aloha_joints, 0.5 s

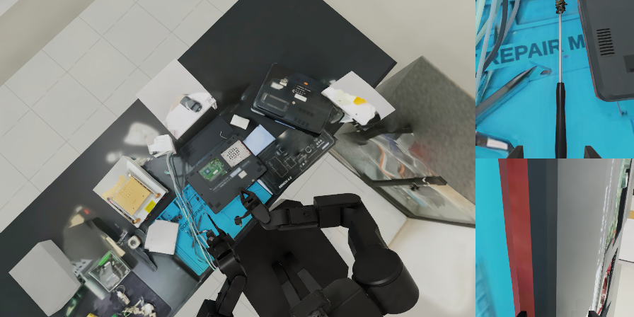R joints -16 21 62 -98 44 12 57, 395 -37 34, 89 8 -45, 45 5 89, 31. L joints 7 -30 -57 118 11 60 -58, 335 147 71, 71 -2 -71, -2 -100 0, 31. Camera 404 -21 1194, 10 -7 -99, -58 -81 0
[0.120, -0.516, -0.995, 2.067, 0.187, 1.041, -1.005, 0.31, -0.275, 0.360, 1.088, -1.707, 0.775, 0.216, 0.996, 0.31]

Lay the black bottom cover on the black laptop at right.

[0.120, -0.516, -0.995, 2.067, 0.187, 1.041, -1.005, 0.31, -0.263, 0.365, 1.105, -1.715, 0.864, 0.147, 0.999, 0.30]
